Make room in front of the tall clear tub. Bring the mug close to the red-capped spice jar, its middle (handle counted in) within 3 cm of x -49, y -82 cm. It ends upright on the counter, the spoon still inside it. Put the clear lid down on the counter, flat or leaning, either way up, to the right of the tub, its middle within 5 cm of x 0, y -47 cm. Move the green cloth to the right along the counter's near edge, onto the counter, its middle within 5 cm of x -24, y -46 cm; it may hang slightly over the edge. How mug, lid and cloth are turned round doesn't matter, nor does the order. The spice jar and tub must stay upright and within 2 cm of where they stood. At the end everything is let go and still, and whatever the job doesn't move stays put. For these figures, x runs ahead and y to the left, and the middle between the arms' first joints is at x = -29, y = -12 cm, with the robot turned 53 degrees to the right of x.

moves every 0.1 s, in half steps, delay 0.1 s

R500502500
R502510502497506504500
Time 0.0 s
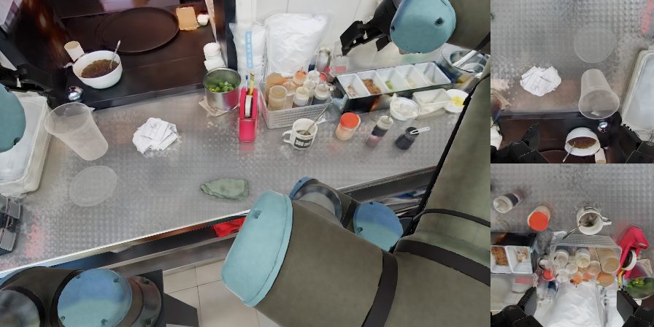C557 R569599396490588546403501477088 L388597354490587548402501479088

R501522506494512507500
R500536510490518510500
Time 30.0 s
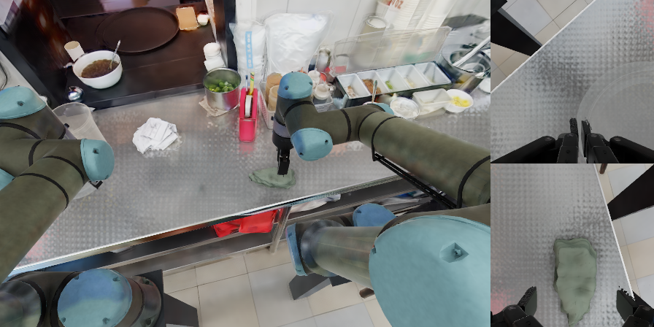C557 R527679364500600499493499400087 L394667341500600500412500548007

L577414475500540500494
L548444483500526500494
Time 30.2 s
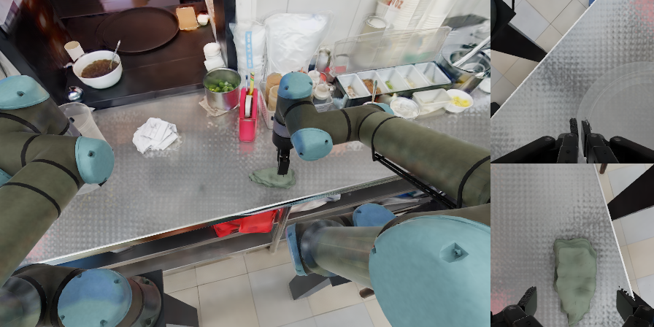C557 R527679364500600499493499400087 L401659338500600500419500558007

L520478494500510500494
hold
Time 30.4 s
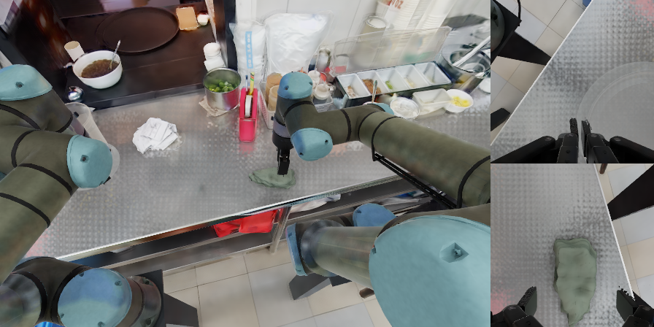C557 R527679364500600499493499400087 L405654337500600500424500565007

hold
hold
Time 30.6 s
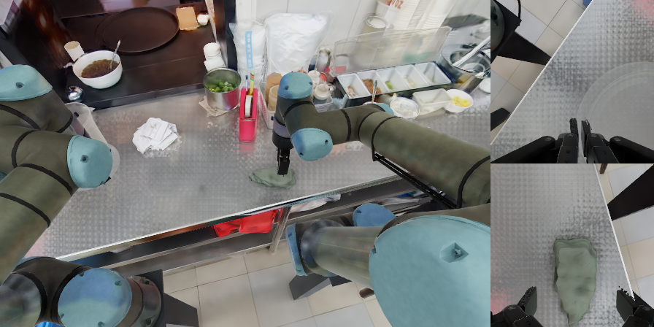C557 R527679364500600499493499400087 L405654337500600500423500564007

hold
L512504513500504500494
L544516546500514500494
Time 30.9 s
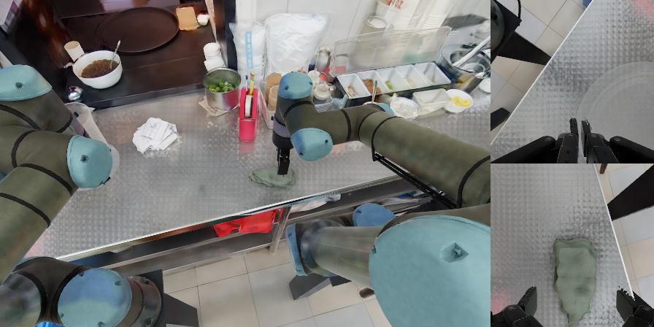C557 R527679364500600499493499400087 L405654337500600500423500564007

L592536590500530500494
L643560621500542500494
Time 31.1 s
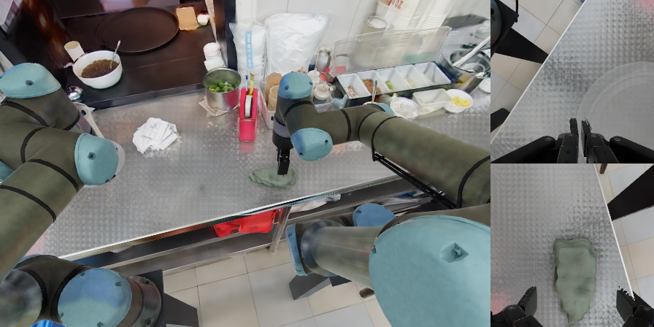C557 R527679364500600499493499400087 L410656342500600500427500568007

L686584628500550500494
L718604612500554502494
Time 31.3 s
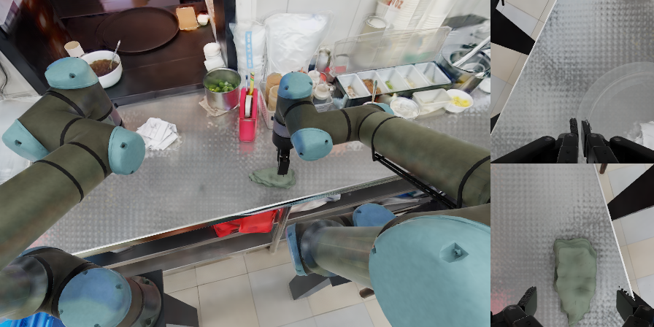C557 R527679364500600499493499400087 L424662353501600500437500578007

L728616583500554502494
L714616552500548502494
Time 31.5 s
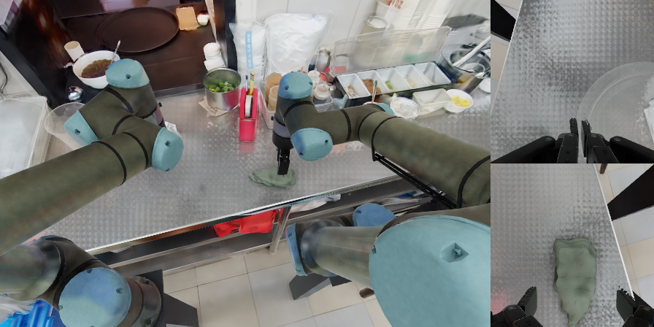C557 R527679364500600499493499400087 L444671363500600500452500587007

L675600524500538500494
L613568507500524500494
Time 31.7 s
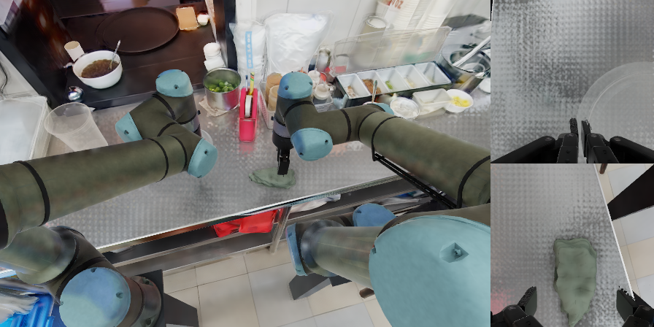C557 R527679364500600499493499400087 L463682368500600500465500594007

L551532500500512500494
L514508501
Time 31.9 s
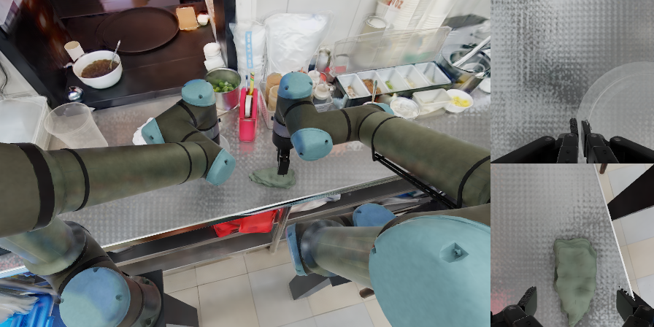C557 R527679364500600499493499400087 L472688368500600500472500596007

hold
hold
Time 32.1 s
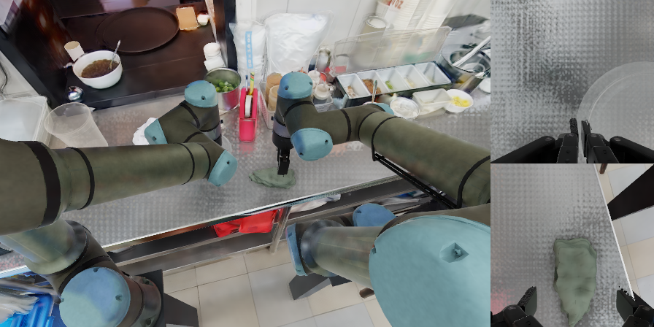C557 R527679364500600499493499400087 L473688368500600500473500596007

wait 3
L500512500
L500524500
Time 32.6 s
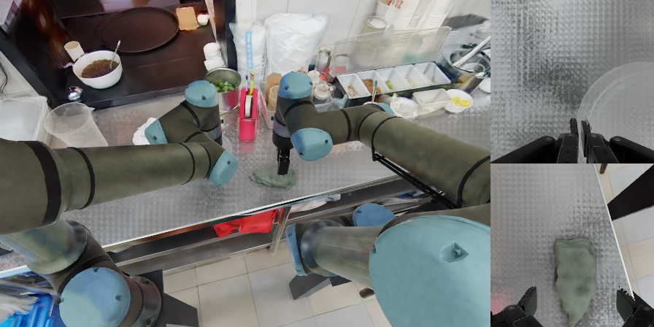C557 R527679364500600499493499400087 L473688368500600500473500596007

L500534498
L500534498
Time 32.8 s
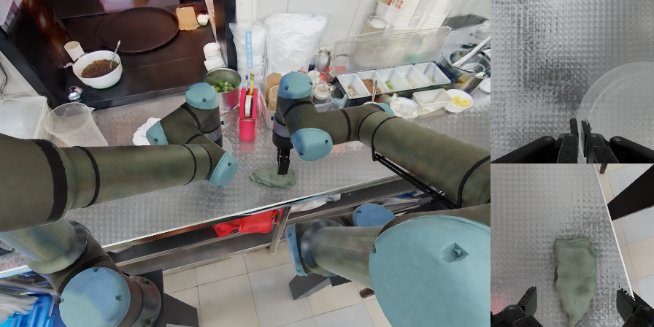C557 R527679364500600499493499400087 L473691368500600500473500596007

L498534498
L498532500
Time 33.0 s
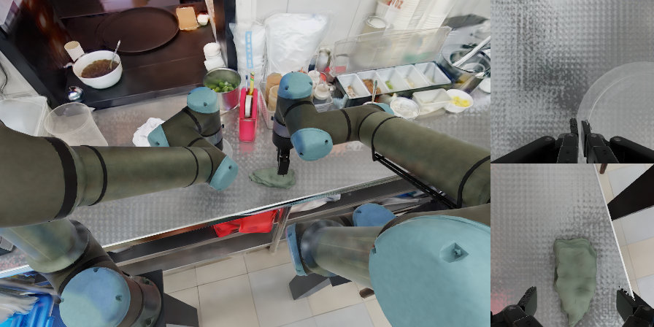C557 R527679364500600499493499400087 L473694368500600500473500596007

L498532500
L500528500
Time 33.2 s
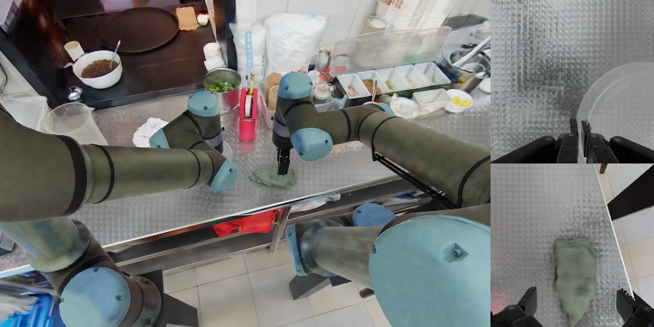C557 R527679364500600499493499400087 L473697368500600500473500596007

L500522498
L500514500
